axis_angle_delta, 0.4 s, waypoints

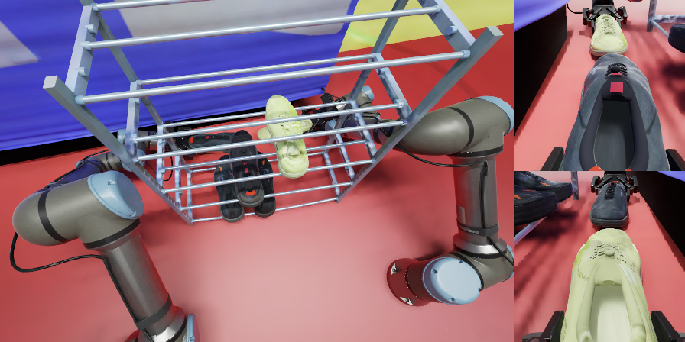R 691 -264 25, -4 91 -40, 100 4 -1, 76. L 707 168 20, -5 -92 -40, -100 5 0, 85. Camera 110 68 928, 42 -10 -90, -23 -97 0

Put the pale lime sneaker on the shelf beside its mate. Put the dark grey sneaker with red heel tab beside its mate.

right rotation: -0.72 -0.52 -0.46 0.1; gripper: 3.6
left position: 0.0 -0.1 -0.1; rotation: 0.43 -0.82 -0.38 0.1; gripper: 4.5
